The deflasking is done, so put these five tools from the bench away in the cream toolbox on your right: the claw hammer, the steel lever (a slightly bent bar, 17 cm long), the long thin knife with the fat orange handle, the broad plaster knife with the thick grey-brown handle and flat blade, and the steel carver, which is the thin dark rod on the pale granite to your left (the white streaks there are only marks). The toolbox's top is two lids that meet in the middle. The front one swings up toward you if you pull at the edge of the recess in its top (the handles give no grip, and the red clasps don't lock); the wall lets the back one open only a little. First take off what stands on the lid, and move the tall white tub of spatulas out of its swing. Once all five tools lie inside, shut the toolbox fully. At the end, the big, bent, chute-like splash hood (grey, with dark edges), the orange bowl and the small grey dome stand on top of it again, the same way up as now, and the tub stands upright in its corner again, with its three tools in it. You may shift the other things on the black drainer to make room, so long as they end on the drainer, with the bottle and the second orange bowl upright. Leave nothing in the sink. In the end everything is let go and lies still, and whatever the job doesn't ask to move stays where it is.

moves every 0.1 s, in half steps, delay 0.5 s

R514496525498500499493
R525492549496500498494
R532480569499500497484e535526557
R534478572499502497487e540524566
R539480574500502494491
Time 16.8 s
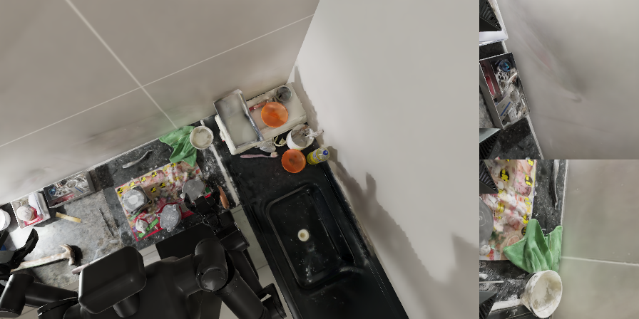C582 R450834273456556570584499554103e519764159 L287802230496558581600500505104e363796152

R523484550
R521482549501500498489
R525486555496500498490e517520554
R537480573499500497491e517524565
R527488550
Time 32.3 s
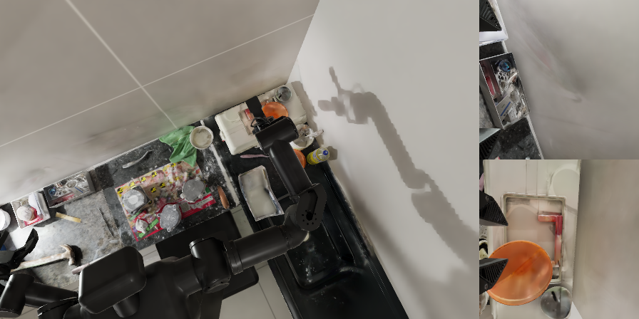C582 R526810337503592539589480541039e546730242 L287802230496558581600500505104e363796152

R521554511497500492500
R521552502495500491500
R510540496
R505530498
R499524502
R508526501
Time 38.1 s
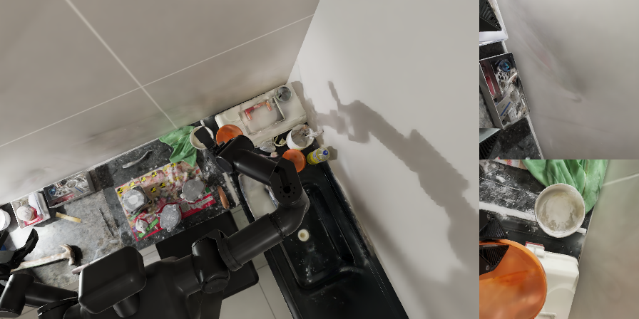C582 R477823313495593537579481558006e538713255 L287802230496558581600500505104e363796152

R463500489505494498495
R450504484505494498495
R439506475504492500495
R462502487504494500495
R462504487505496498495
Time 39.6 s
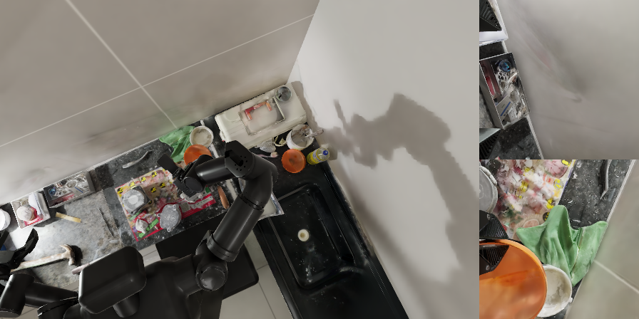C582 R442830291490593536570481569006e512711275 L287802230496558581600500505104e363796152

R458506492504496500495
R455506493506496500495
R444510488506496500495
R433514475504492502495
R456506491506496502495
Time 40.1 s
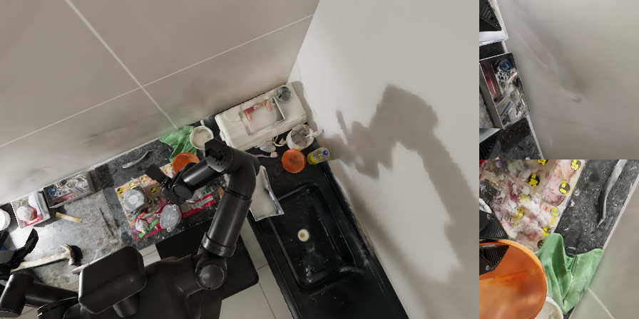C582 R430834282488593535566481573006e499715280 L287802230496558581600500505104e363796152

R458508492506496502495
R447512487506496500495
R433516479506494500495
R455508493506496502495
R461518495
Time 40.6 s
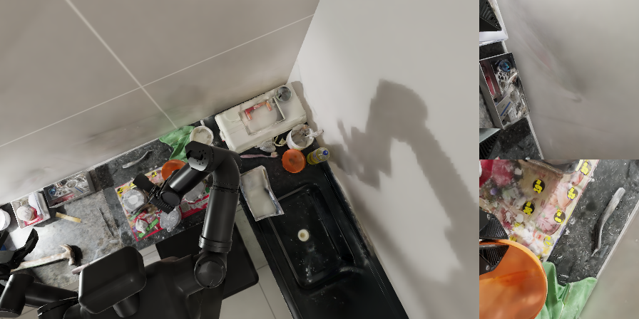C582 R418838275486593534561481577006e485721283 L287802230496558581600500505104e363796152

R455532495506498502495
R465522497
R482528508
R486536514
R492540510
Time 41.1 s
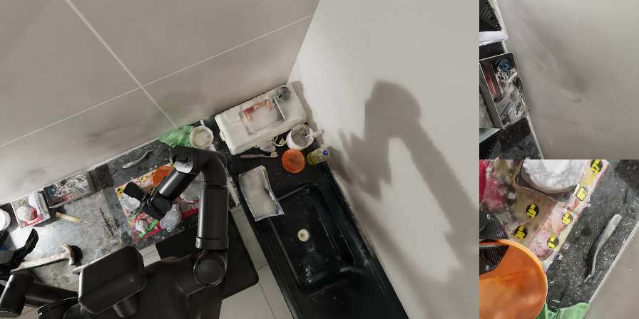C582 R408842268485593534558481579006e474727282 L287802230496558581600500505104e363796152

R494524510e504532495
R492518514e509530495
R493516517
R495514517
R493512517
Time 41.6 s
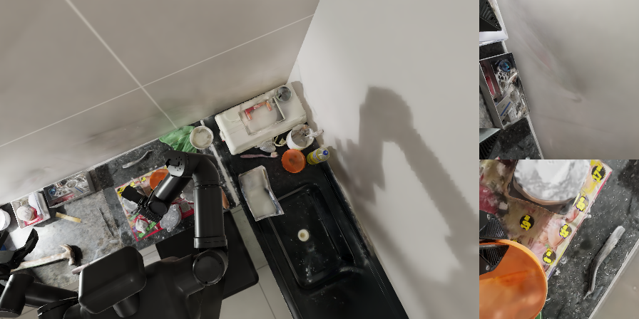C582 R403852265484593534557481580006e468735281 L287802230496558581600500505104e363796152

R493512517
R493510517
R493508517e509520495
R492508514e510522496
R494506515
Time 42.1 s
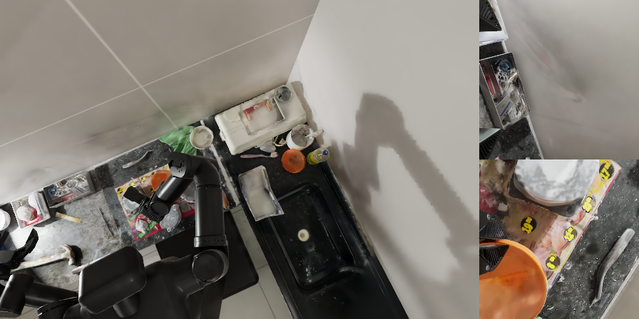C582 R403857265484593534557481580006e468741279 L287802230496558581600500505104e363796152

R496502516
R498498516
R497498518
R497498518
R498498516
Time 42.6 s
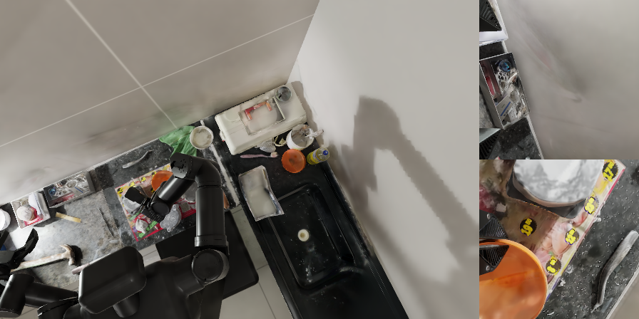C582 R403860265483593534556481580007e469744279 L287802230496558581600500505104e363796152

R498498516
R497498518
R497498518
R498498516
R498498516
R497498518
R498498516
R498498516504500500536
R498498516504500500536
R497498518504502500530
R495496511504502502512
R496496509
R498496504
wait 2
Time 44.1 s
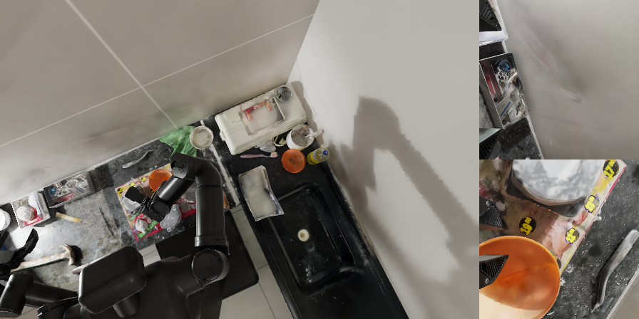C582 R403861266484593534556480580034e469745278 L287802230496558581600500505104e363796152

R504472495
R508446490
R515436495504502502500
R523436503506504502500
R538450518504508502505
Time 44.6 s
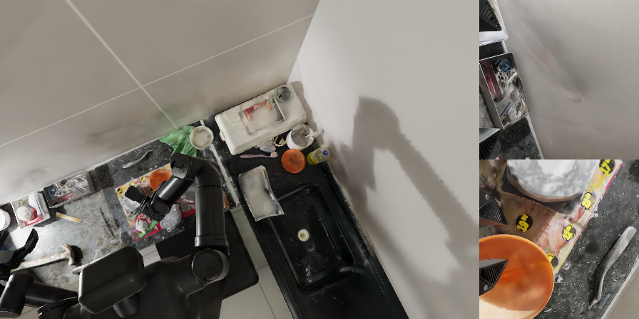C582 R402861267484592536557479579041e469744279 L287802230496558581600500505104e363796152

R549462535505512504505
R539478531505510504500
R544488529504512502507
R551486538503514503506
R561486546505514504505
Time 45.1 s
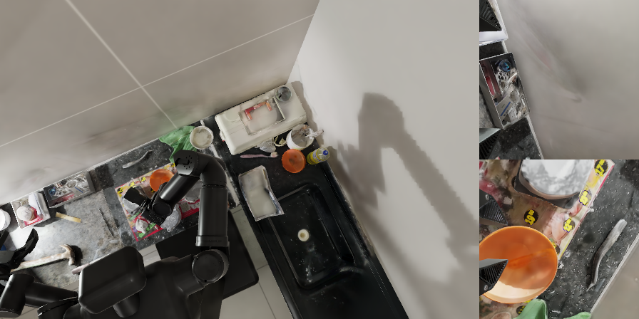C582 R407849266484591538559478578042e475739281 L287802230496558581600500505104e363796152

R536490528503508503500
R536494523501510503506
R547490534503512503505
R561490542505516504500
R535494525503510503500
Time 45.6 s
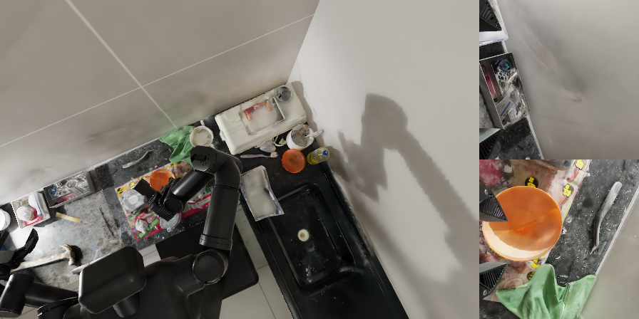C582 R419843275486589543568477570050e488734281 L287802230496558581600500505104e363796152

R536496523501508503506
R547490534502510505506
R562490544505516504500
R537494526503510503500
R535494525503508503505
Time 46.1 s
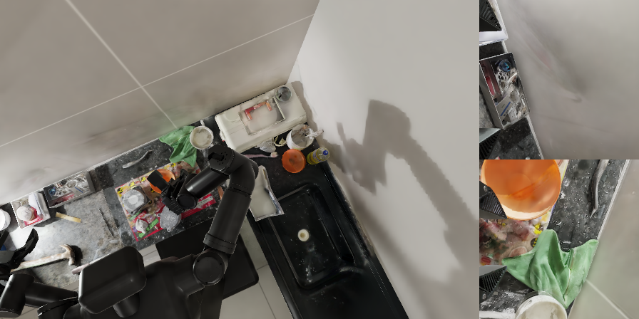C582 R430841284489587548575476561055e501732279 L287802230496558581600500505104e363796152

R547490534503512503505
R561490542505516504500
R534492527503508503500e540498475
R537494526501510503506
R546492536504512506506
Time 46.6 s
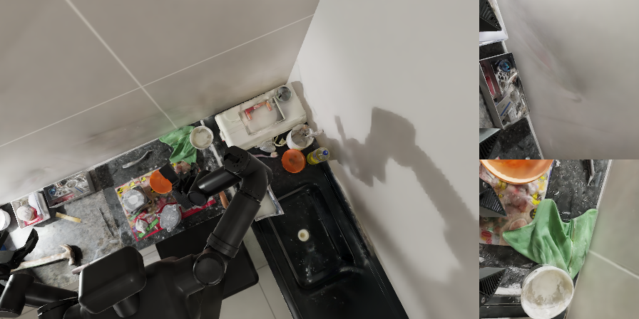C582 R441839292491585552581476554061e512729275 L287802230496558581600500505104e363796152

R559490546507516505505
R540494529503510503500
R536492529503508503505
R549490539503512503505
R561490546505516504500
